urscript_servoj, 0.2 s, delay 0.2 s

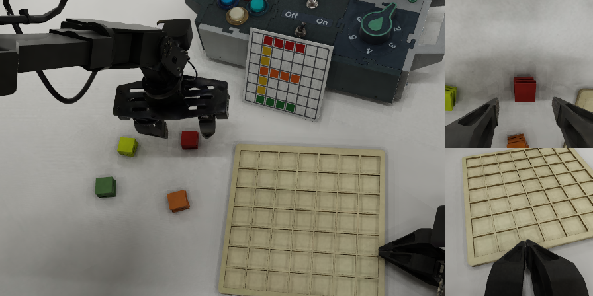R joints 9 42 69 -54 -66 -20, 187 -95 22, 23 80 -56, 96 -29 -2, 0. L joints -17 24 26 0 39 -17, 351 183 42, 1 0 -100, -1 -100 0, 53. Camera 0 4 729, 42 16 -89, 7 -99 -14
servoj([0.1618, 0.7267, 1.1959, -0.9352, -1.1528, -0.3510]) # right
rq_move(255) # right
servoj([-0.2996, 0.4165, 0.4475, 0.0047, 0.6787, -0.2978]) # left
rq_move(57) # left

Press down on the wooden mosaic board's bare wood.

servoj([0.1646, 0.7605, 1.1700, -0.9311, -1.1571, -0.3610]) # right
servoj([-0.2974, 0.4636, 0.4318, 0.0037, 0.6536, -0.2964]) # left
rq_move(58) # left
